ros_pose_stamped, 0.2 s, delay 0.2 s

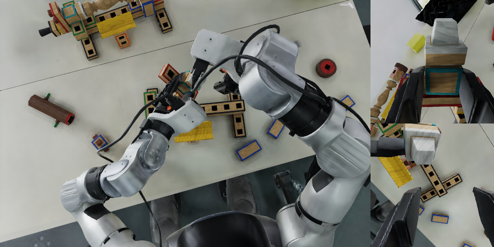R 315 -82 269, 22 20 -95, 80 -59 6, 50. L 326 -13 230, 75 -59 -28, -63 -52 -57, 31. Camera 146 32 834, 16 -4 -99, -22 -98 0
right_pose: {position: {x: 0.3147, y: -0.0821, z: 0.2689}, orientation: {x: -0.880, y: -0.450, z: -0.145, w: 0.039}}
right_gripper: {position: 0.0500}
left_pose: {position: {x: 0.3257, y: -0.0130, z: 0.2304}, orientation: {x: 0.635, y: -0.489, z: 0.598, w: 0.008}}
left_gripper: {position: 0.0312}

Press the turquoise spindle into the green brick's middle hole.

right_pose: {position: {x: 0.3130, y: -0.1031, z: 0.2659}, orientation: {x: -0.895, y: -0.422, z: -0.142, w: 0.026}}
right_gripper: {position: 0.0506}
left_pose: {position: {x: 0.3265, y: 0.0161, z: 0.2293}, orientation: {x: 0.677, y: -0.570, z: 0.466, w: 0.010}}
left_gripper: {position: 0.0000}
